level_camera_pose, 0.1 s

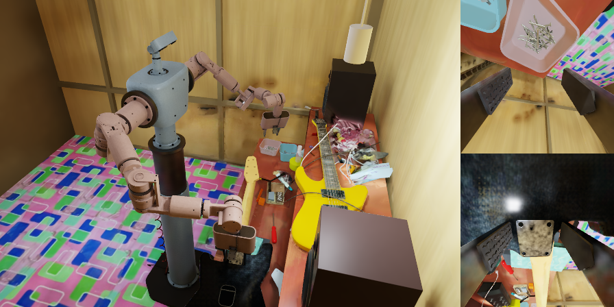R 20 1067 848, 3 99 12, -97 1 23, 66. L 240 1049 1745, -7 90 42, -99 0 -17, 69. Camera 1170, 0 56 83, 100 0 0
R505767462503599512403501523066 L560762686493590542401500483069

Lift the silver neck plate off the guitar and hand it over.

R505767462503599511403501523066 L560762686493590542401500483070
